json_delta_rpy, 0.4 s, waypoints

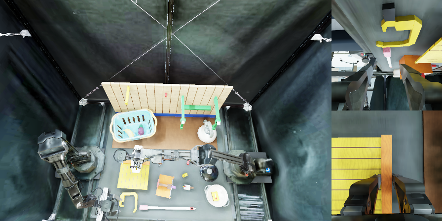R 3 176 60, 1 34 -94, 100 -4 -1, 20. L -230 230 91, -7 -74 -66, 100 -9 0, 44. Camera -216 12 1228, 44 -1 -90, 2 -100 2

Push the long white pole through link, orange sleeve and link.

{"right": {"position": {"x": -1.1, "y": -44.0, "z": 41.7}, "rotation": {"roll": -8.6, "pitch": 7.7, "yaw": -27.2}, "grip": 0.00}, "left": {"position": {"x": -0.2, "y": 0.1, "z": -0.1}, "rotation": {"roll": 0.0, "pitch": -0.1, "yaw": 0.1}}}
